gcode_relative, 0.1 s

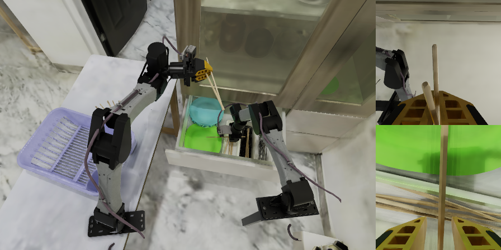R 438 -230 -318, -1 16 -99, 100 -5 -2, 26. L 430 -64 280, -9 -100 -1, 3 -1 100, 3. Camera -87 43 860, 47 -2 -88, -9 -100 -2

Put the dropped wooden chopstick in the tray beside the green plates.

T1 G91 G1 X0.0 Y0.0 Z0.0 A0.0 B0.0 C0.0 S25.2
T2 G91 G1 X0.0 Y0.0 Z0.0 A0.0 B0.0 C0.0 S0.0
